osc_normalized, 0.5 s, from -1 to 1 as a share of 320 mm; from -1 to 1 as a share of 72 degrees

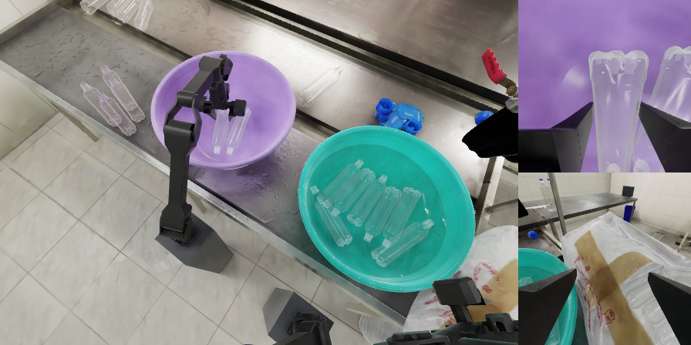R 209 -441 334, 65 -65 -39, -71 -71 2, 82. L 416 400 46, -4 -2 -100, 48 -88 0, 48. Camera 21 -53 840, 34 23 -91, 59 -81 1

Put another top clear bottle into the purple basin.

[0.000, 0.000, 0.000, 0.000, 0.000, 0.000, -0.90, -0.003, -0.001, -0.018, 0.004, -0.001, 0.000, -0.44]
